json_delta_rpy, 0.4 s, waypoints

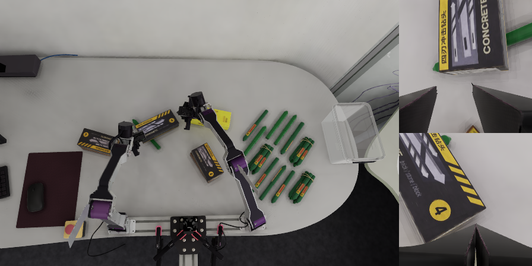R 539 45 70, 32 63 -70, 94 -12 32, 0. L 416 259 100, 59 0 -81, -76 -36 -55, 38. Camera -7 14 1301, 33 -6 -94, -2 -100 5

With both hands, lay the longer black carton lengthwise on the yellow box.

{"right": {"position": {"x": -3.9, "y": 4.1, "z": -32.0}, "rotation": {"roll": -0.3, "pitch": 0.8, "yaw": -0.4}}, "left": {"position": {"x": 0.0, "y": -2.0, "z": -30.0}, "rotation": {"roll": 0.0, "pitch": 0.7, "yaw": 0.2}}}
